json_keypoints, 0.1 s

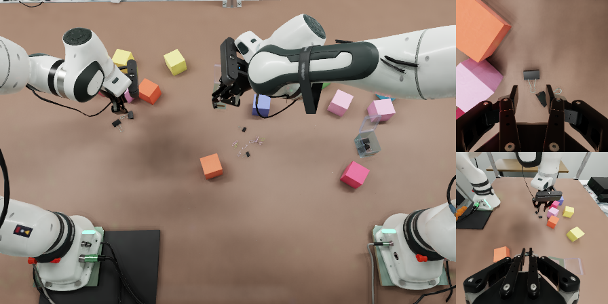R 379 57 239, -3 64 -77, 100 6 1, 13. L 442 393 77, -1 0 -100, -99 -15 1, 41. Camera -95 17 1036, 35 1 -94, 0 -100 -1
{"right": {"points": [382.5, -19.5, 331.7, 362.1, 56.0, 239.2, 395.5, 57.9, 239.5]}, "left": {"points": [442.8, 393.4, 196.7, 411.5, 388.9, 76.9, 472.3, 397.9, 76.4]}}

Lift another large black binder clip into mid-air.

{"right": {"points": [384.6, -16.3, 330.7, 370.8, 60.0, 238.5, 390.7, 61.1, 238.6]}, "left": {"points": [443.4, 393.5, 198.2, 412.5, 389.5, 78.4, 472.9, 398.9, 78.1]}}
